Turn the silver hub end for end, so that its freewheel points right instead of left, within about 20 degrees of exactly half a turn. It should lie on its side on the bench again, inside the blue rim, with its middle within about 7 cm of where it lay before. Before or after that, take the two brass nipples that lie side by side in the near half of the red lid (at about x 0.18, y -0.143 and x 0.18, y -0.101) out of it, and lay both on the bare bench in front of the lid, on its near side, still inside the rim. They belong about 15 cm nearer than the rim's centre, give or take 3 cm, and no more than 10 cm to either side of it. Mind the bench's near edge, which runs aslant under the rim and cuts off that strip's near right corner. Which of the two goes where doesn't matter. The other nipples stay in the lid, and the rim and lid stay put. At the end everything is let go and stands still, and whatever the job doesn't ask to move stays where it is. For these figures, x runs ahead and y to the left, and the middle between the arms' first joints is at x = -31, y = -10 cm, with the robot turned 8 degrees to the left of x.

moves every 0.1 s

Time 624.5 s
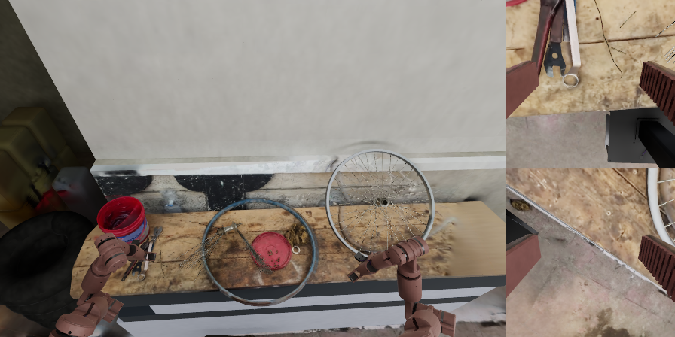C545 R615766369501596529579481559080e643737320 L393767378501596528600499499082e370741331

L506500504500496498464
L514501507500493497464
L529502515501485493474
L543503523502477490493e523500512
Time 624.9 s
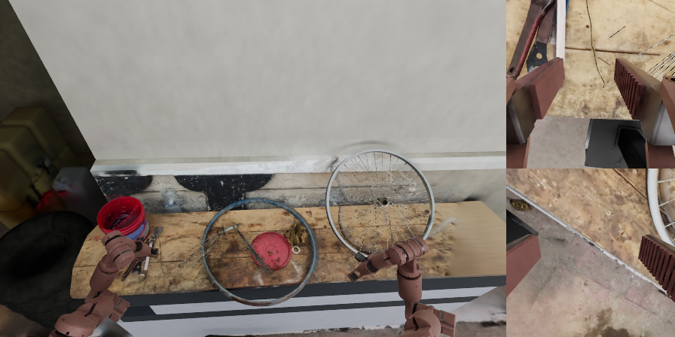C545 R615766369501596529579481559080e643737320 L401767382503595530598491519045e376741333

L553503528503472488500e531500513
L556504530503469487500
L561504531503468486500
L561504531503469486500
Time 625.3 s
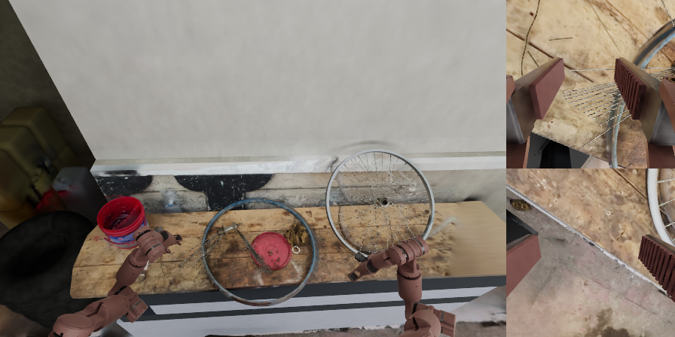C545 R615766369501596529579481559080e643737320 L425769395507593536572471562045e394742336

L561503531503469486500
L558502530502468486500
L559503531502468486500
L561502531503468486500
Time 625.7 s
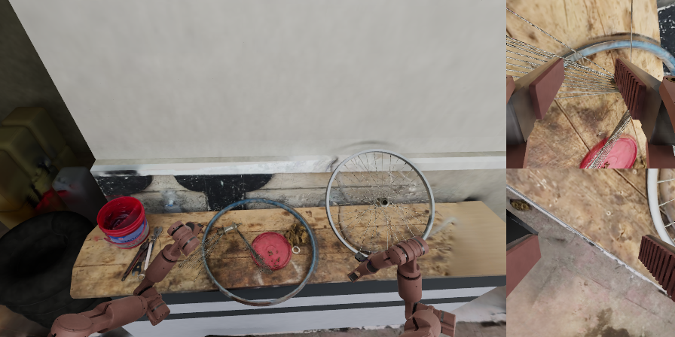C545 R615766369501596529579481559080e643737320 L447771407507591542531458586045e414740335

L559503530503469487500
L558504530503470487500
L549510529503475489500
L540515528502480492500e522472508
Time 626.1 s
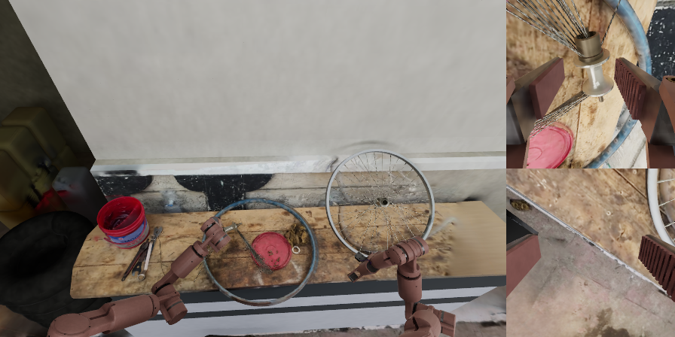C545 R615766369501596529579481559080e643737320 L472776421504588548477454586045e432730334

L526513521501487495500e514477508
L516507514501494497500
L508503507501497499500
L503499502
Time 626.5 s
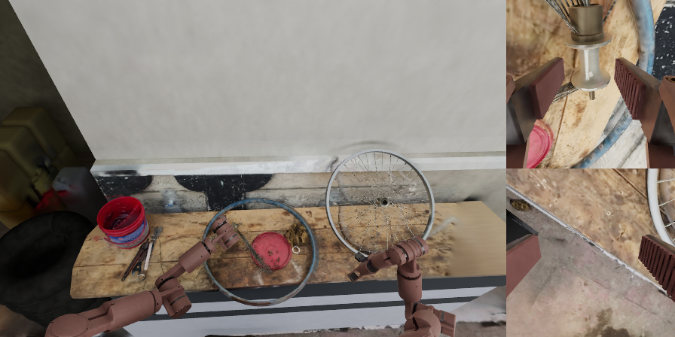C545 R615766369501596529579481559080e643737320 L477779426502588548466455583045e436724337

L503498500
L503498500
L502499500
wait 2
L502504503500501499495
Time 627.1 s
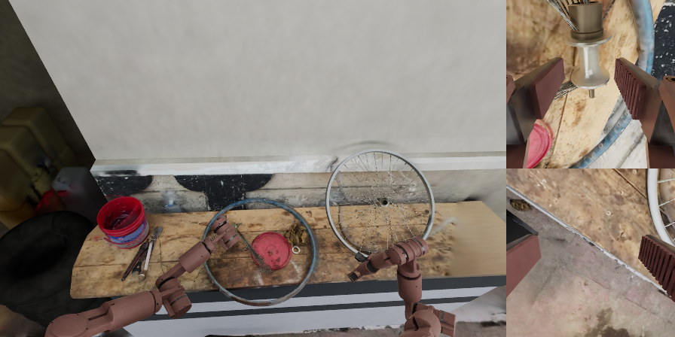C545 R615766369501596529579481559080e643737320 L478779426503587549466455583045e436724337

L503508506501501499495
L501518511
L500526515
L498525513
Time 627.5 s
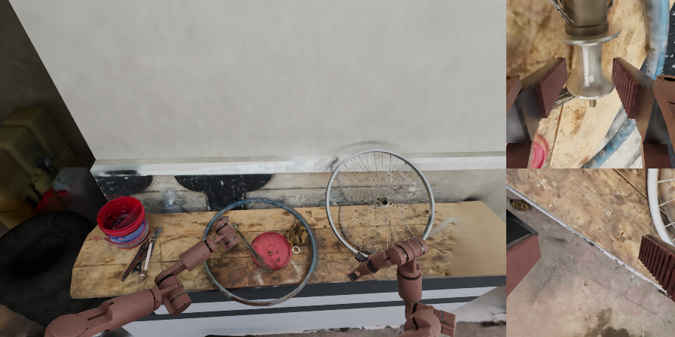C545 R615766369501596529579481559080e643737320 L479788431504587549467455583041e436721339

L500519512e506484505
L500513508e507486503
L501507504
L500503502500500500460
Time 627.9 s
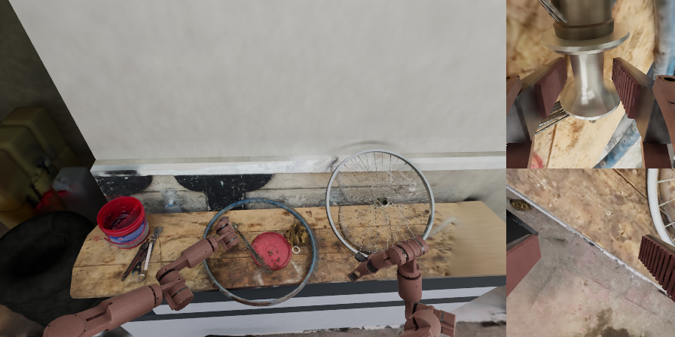C545 R615766369501596529579481559080e643737320 L479793434504587549467455583035e437717340

L499500500500500500460
L500500500500500500472
L500501500500500500474
L500500500500500500475
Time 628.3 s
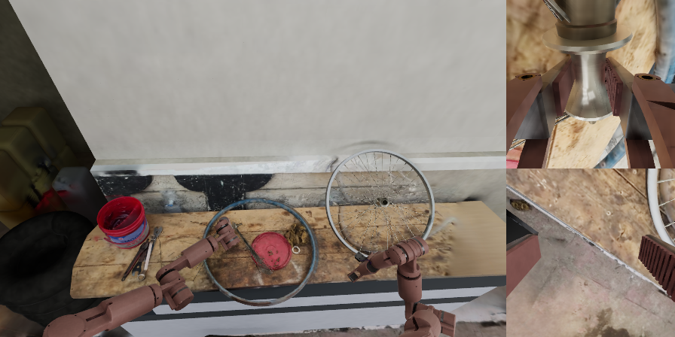C545 R615766369501596529579481559080e643737320 L479793434504587549466455583026e437717340

L500500500500500500475
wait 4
L500495500
L500491500
L500483499500504500490
L499476497500508500490
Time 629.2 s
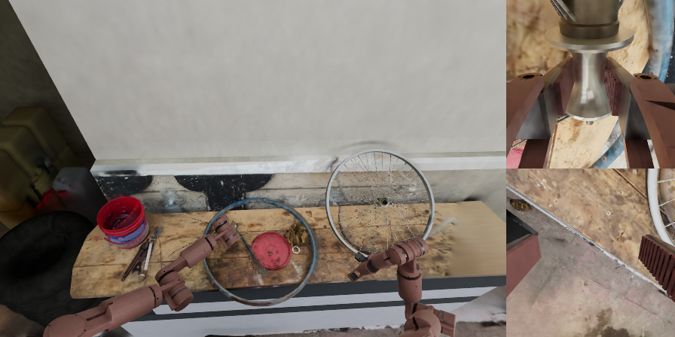C545 R615766369501596529579481559080e643737320 L478788433505588548470455584025e436719339

L496483491499517500490
L494492486499525501490
L491497482499532500490
L489503477498538500490
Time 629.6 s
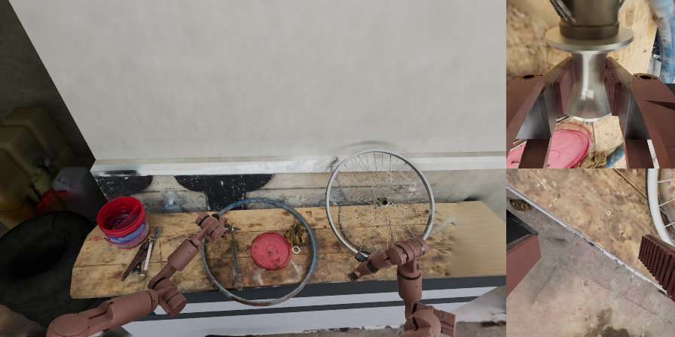C545 R615766369501596529579481559080e643737320 L476784426524588540511456589025e427729338

L488501479498540500490
L487501479498539500490
L487498480499539500490
L487499481499538501490
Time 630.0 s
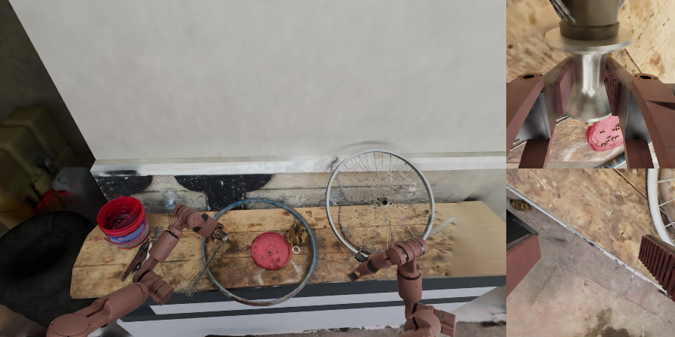C545 R615766369501596529579481559080e643737320 L472785417541589519557458571025e414730344

L488502482499537501490
L489505482499535501490
L491510486499526500490
L493515492499517500490
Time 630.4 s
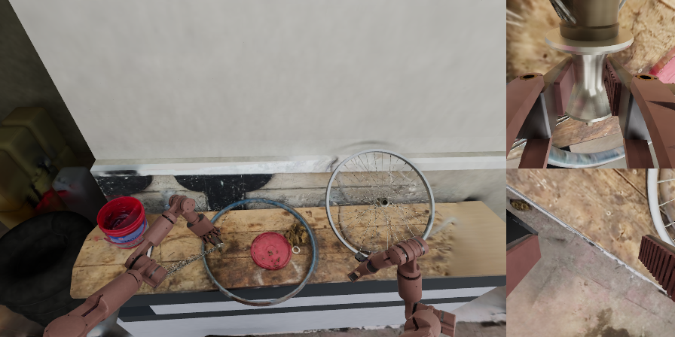C545 R615766369501596529579481559080e643737320 L467788409545589494586459532025e409717352

L496515495499509501490
L500509500
L500507500500501500515
L500504500500501500515
